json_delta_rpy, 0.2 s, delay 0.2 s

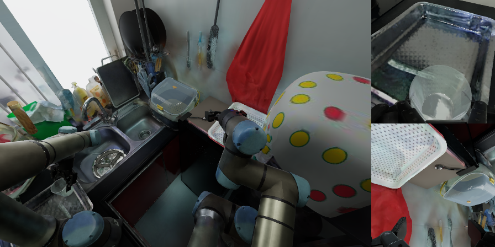R 376 -228 617, 85 1 -52, -1 100 1, 88. L 211 567 246, -63 22 -75, 32 95 1, 69. Camera -115 -70 1104, 66 -1 -75, -2 -100 0

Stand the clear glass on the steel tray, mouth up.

{"left": {"position": {"x": 0.3, "y": 0.1, "z": 0.6}, "grip": 0.39}}
